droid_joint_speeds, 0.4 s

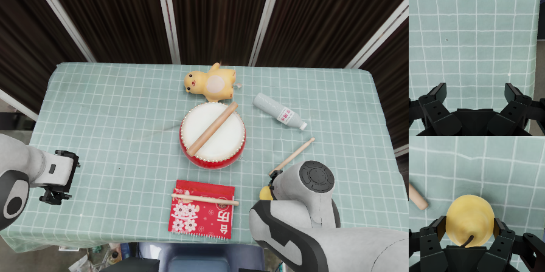R joints 0 1 4 -164 -2 164 47, 352 -227 58, -1 -1 -100, -100 -7 1, 63. L joints -21 -24 51 -160 30 141 49, 330 402 152, 0 0 -100, -100 0 0, 84. Camera 248 -5 844, 35 3 -93, 9 -100 0

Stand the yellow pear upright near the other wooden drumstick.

[0.00, 0.00, 0.00, 0.00, 0.00, 0.00, 0.00, 0.73, 0.00, 0.00, 0.00, 0.00, 0.00, 0.00, 0.00, 0.00]
